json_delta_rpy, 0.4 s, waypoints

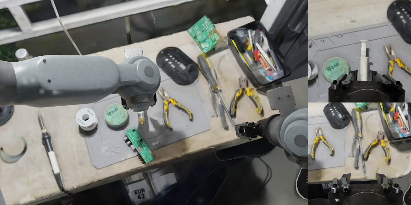R 411 -192 128, 36 10 -93, 28 -96 0, 62. L 474 106 64, 17 3 -98, 20 -98 0, 28. Camera 121 43 965, 38 2 -93, 6 -100 0

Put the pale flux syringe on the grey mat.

{"right": {"position": {"x": 0.7, "y": 0.1, "z": 0.0}, "rotation": {"roll": 0.1, "pitch": 0.0, "yaw": 0.0}, "grip": 0.61}, "left": {"position": {"x": 2.1, "y": -18.1, "z": -44.1}, "rotation": {"roll": 0.2, "pitch": 0.1, "yaw": 0.5}, "grip": 0.00}}
